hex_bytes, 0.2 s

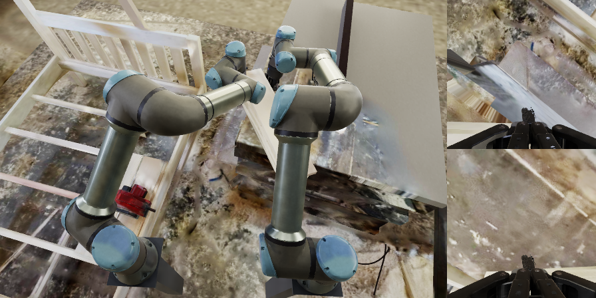R 220 950 917, -8 99 -8, 31 -5 -95, 0. L 74 954 858, 10 99 4, -34 0 94, 0. Camera 987, 0 85 53, 100 0 0

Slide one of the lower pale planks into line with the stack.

8007FE7FA800800800FFD7D9811807803806838FF7
